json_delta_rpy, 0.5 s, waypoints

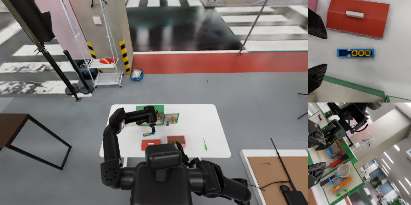R 306 -114 209, 93 36 7, 34 -76 -55, 35. L 474 62 111, 2 -6 -100, 97 25 0, 53. Camera -114 14 1263, 62 3 -79, 2 -100 -2

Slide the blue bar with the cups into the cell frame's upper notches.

{"right": {"position": {"x": -18.2, "y": -10.8, "z": 4.0}, "rotation": {"roll": 6.8, "pitch": 2.6, "yaw": 0.4}}, "left": {"position": {"x": 3.7, "y": -0.6, "z": -17.5}, "rotation": {"roll": 2.5, "pitch": 1.0, "yaw": 0.2}, "grip": 0.57}}
